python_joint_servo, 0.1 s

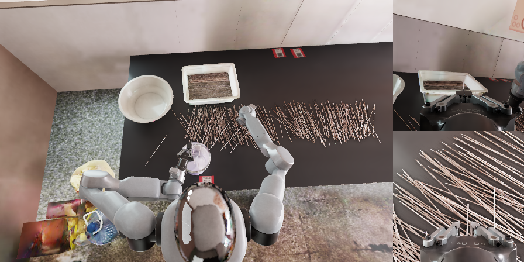R joints -8 62 -32 45 124 -27 57, 615 -331 45, 17 -12 -98, -67 -74 -3, 19. L joints 10 -41 82 -126 -46 -27 -69, 412 34 323, 92 -34 -18, -31 -93 18, 1. Camera 52 12 1389, 37 -1 -93, -4 -100 -1
right.servo_j([-0.147, 1.080, -0.552, 0.783, 2.164, -0.472, 0.994])
right.gripper.move(0.019)
left.servo_j([0.168, -0.712, 1.432, -2.207, -0.806, -0.477, -1.212])
left.gripper.move(0.001)

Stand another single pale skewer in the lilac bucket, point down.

right.servo_j([-0.121, 1.119, -0.556, 0.679, 2.163, -0.509, 0.974])
right.gripper.move(0.020)
left.servo_j([0.204, -0.733, 1.442, -2.164, -0.766, -0.508, -1.219])
left.gripper.move(0.000)
